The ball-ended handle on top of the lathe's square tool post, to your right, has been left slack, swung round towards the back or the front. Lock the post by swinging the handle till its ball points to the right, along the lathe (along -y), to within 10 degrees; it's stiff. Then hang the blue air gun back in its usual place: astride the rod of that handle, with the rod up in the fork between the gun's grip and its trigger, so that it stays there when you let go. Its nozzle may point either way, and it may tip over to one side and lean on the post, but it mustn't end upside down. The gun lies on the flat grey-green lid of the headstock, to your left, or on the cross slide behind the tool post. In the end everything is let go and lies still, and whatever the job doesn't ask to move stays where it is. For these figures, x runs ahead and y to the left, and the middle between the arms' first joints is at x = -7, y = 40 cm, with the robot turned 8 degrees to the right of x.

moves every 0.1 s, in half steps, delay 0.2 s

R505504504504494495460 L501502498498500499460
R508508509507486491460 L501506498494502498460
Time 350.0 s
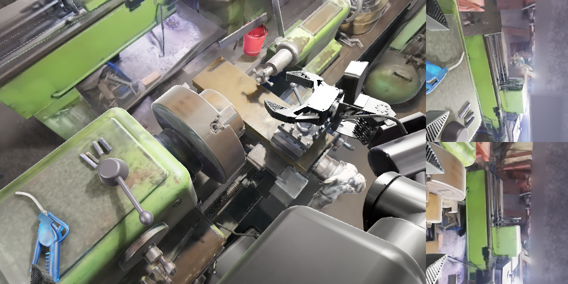C565 R533627350423527557560502580103e608645244 L401628242459528587590500543103e488649154

R516516515511478483460e573458529 L501506498490504497460e465488473
R521518519513474480467e580448537 L501504498490504497463e456484468
R525524520513472477482 L498508493487502497478
R525524520513472477491 L499512492487502497487
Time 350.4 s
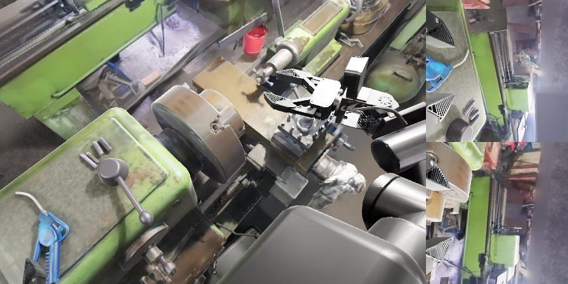C565 R535629352418531548547489588059e617640249 L401629242461534586591500541057e484648151

R524522521514474478500 L499504494488504499500
R524520521514474478500 L501506496487504497500e452482477
R522520520514472478500 L500502497488504499500e450478476
R521518522514472478500 L498506493487504497500
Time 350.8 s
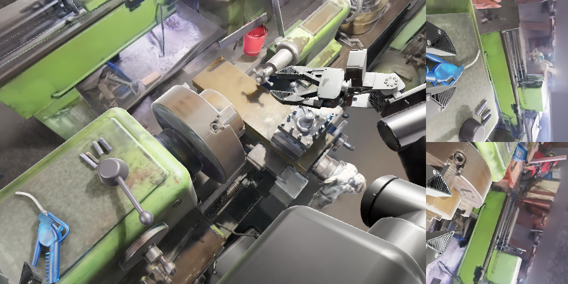C565 R539633356415539534525474593050e626632258 L402632241465543583592500539044e476646148

R521520522514472478500 L498510493487504497500
R521518522514472478500 L497504498488502499500
R521518522513472480500 L500506497488502496500
R521516522513472480500 L498502499490504497500e453474486
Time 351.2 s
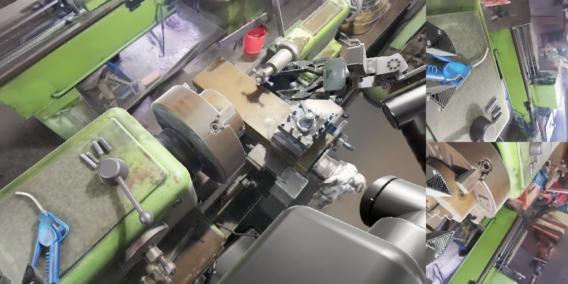C565 R544636359416550521500461592050e631625269 L402635239468552579593501537044e466642145

R523518523514472478500 L498504499490504497500e455468480
R520516523516472480500 L493510489487502497500
R520516523516472480500 L496508492487504497500
R521516522514472478500 L496508492487502497500
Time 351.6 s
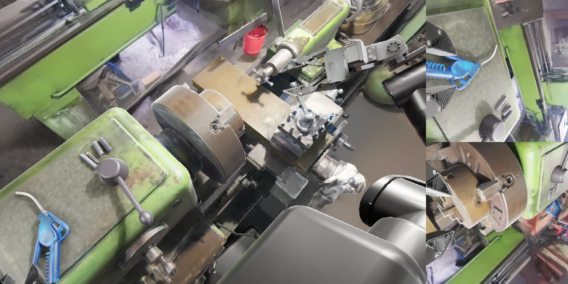C565 R548640363421561509474453584050e632618281 L403637239472559576594501534044e457637143

R521516522514472478500 L495510491487502497500
R521516522514472478500 L496512492487502495500
R523516523514472478500 L499512492487502495500e463450476
R522516524514472478500 L497512490485504496500e468450480
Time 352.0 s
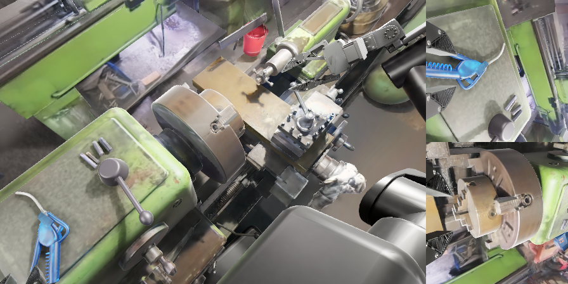C565 R553643367430572501450450571050e631611292 L404638238475566571595501532044e449629139

R523518523514472478500 L499514492485504496500
R523518523514472478500 L499514494488504496500
R523516523514472478500 L501512496488504496500e473444479
R523516523514472478500 L501510496488504496500e473430473
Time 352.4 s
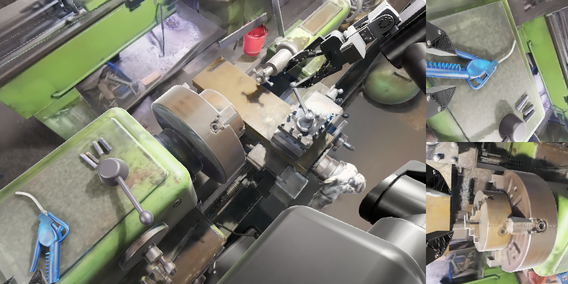C565 R557646371442581496429452552050e627598303 L403641237479573565595501530044e443620135

R526516523514472478500 L500518487484502495500
R531516522514472475500 L503516490484502495500
R544524519513472470500e429394551 L501512493485504496500
R536536513511470470500e438454540 L499514494487504495500e475440493
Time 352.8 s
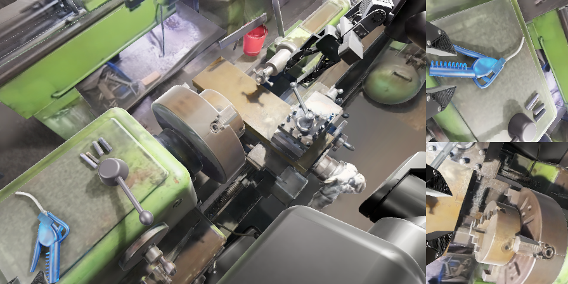C565 R560647377453588497415456530050e620579314 L404643236483579558596500528044e438609133

R529528515513472474500 L501514493487504495500e478436493
R521520519514472478500 L504518488484504495500
R515514517512474481500 L506516492487504495500
R512510514510478485500 L501510496490502497500
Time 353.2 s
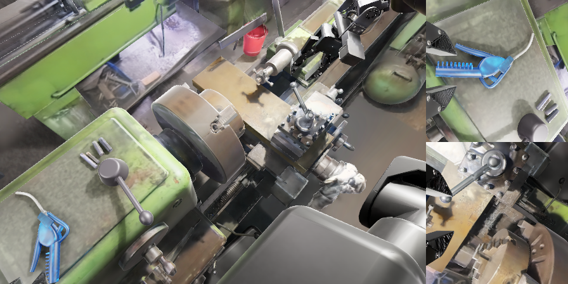C565 R567653380472596498404472507050e609568321 L405645235487585551597499525044e433600133

R509508512509482489500 L501510496492502497500
R502504507505490494500 L500506497e493472499
R499502504504492495500 L500504497496500499500e494472498
R503504505505490494500 L503510492491502498500
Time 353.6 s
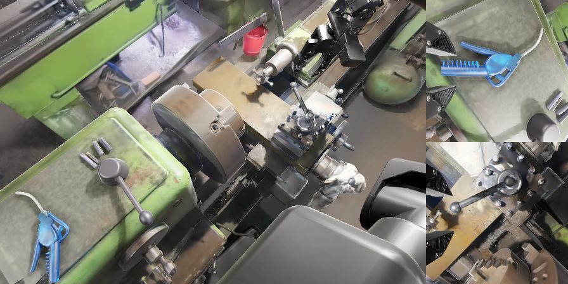C565 R569655383481598501402481494050e605566323 L404646235490587548597499524044e430595135

R503506505506488492500 L504510495492502497500
R503506505506488492500 L501504498
R502504507505488494500 L500506497496500499500
R499502504502492497500 L500504497
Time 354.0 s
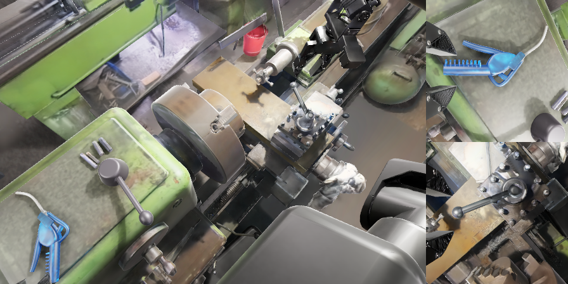C565 R571656384487599504402487486050e604565323 L405647234491589545597498523044e428591135

hold
Le498488499
Le498488499
L501504498
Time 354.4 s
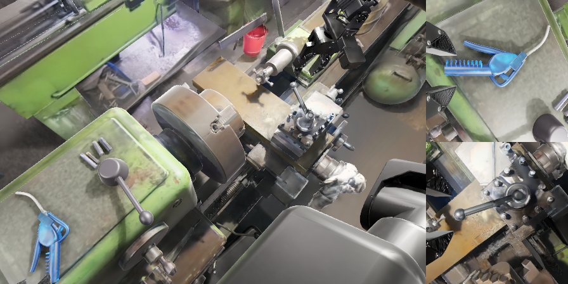C565 R571656385488599505402489482050e604565323 L404647234491590544597499523044e428590136

hold
hold
hold
hold
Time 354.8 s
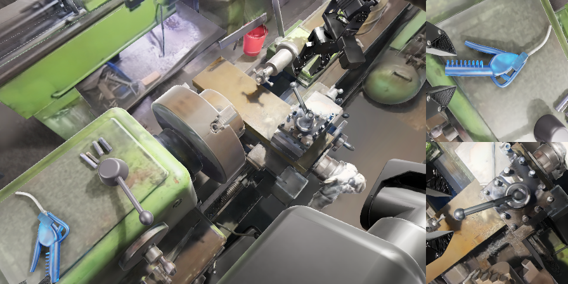C565 R571656385488599504402489482050e604565323 L405648233491590543597499523044e428590135

hold
hold
R496514502 L499512507500502500500
R493530502500502500500 L497522513500504500500
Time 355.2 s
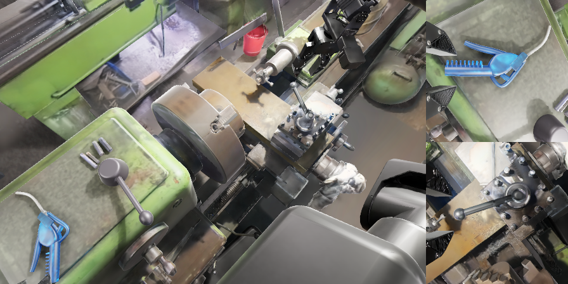C565 R571656385488599504402489482050e603566324 L405648233491590543597498523044e427589136

R493550502501504498500 L500536516498506499500
R492560501500504500500 L498544519
R494560498 L500544516
R497556500 L502542514
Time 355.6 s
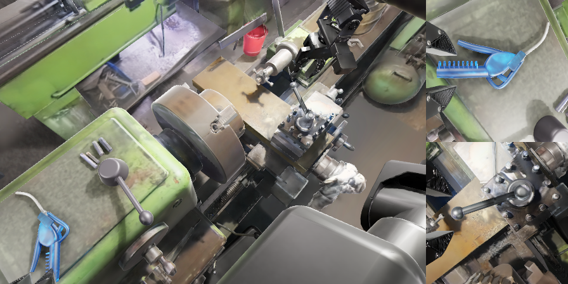C565 R569665386487599505402488484050e602567325 L403653238492589544598499520044e426589137

R497542500 L500532510
R500530500 L501526506
R500514503500502500460 L499512502498500499460
R500504503500502500460 L500506497498500499460
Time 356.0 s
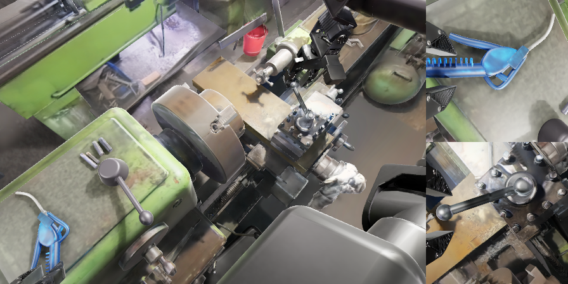C565 R568673386488599505402489484050e600570326 L403660240492590544598499520044e425588138

R500500503500502500460 L498502499500500500468
R499500502500500500477 L498502499500500500480
R499500502502500501477 L498502499500500500479
R499500502502500501477 L498502499500500500479
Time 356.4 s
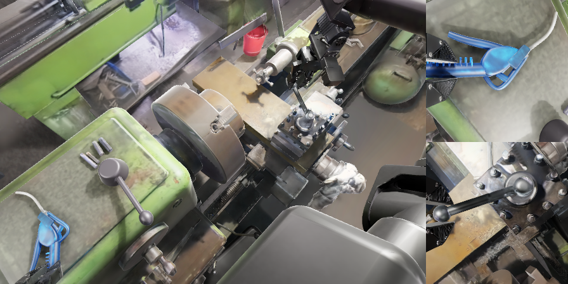C565 R569674386488599504402489484024e600571326 L403660240493590543598498519022e424588139

R518502509502506497490 L498480499
R539506515503510492490 L500458500
R552508518503520492490 L496434505
R565510521503528490490 L494422508
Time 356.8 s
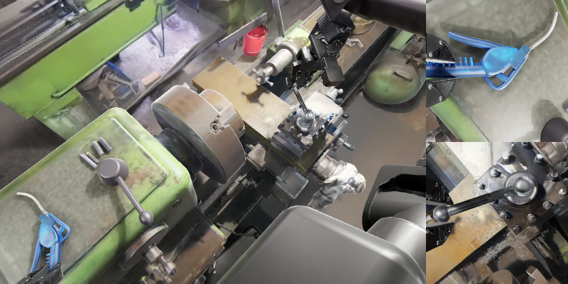C565 R569674386488599505402489486025e601571326 L405657239494590542598497519022e424587139

R568510520503524490490 L493434509
R572510518503524487490 L510444520502506497490
R578510518503530487490 L530446526502512491490
R573512514503524487490 L526452525502510494490
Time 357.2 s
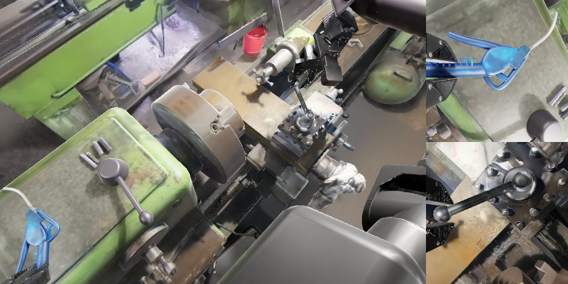C565 R572674387487599506401487501026e603572325 L406645241496590542598496518022e422584142

R575512511503526487490 L532464530502512491490
R579512509501532486490 L544472537500516487490
R583514504500534487490 L554472542500518487490
R581514500500534487490 L554474542503518487490
